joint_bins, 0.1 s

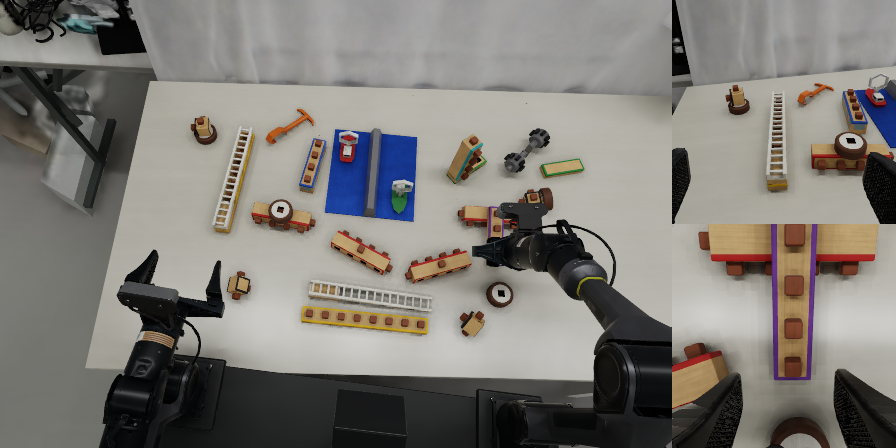R joints 4 92 -41 -1 26 0, 313 -280 85, 34 1 -94, 8 -100 1, 52. L joints -4 1 -1 7 20 -2, 179 298 205, 97 -1 -24, -3 -100 -9, 100. Camera -38 35 950, 39 3 -92, 11 -99 2

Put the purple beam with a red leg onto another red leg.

128 131 127 129 127 127 131 128 128 128 128 128 128 255
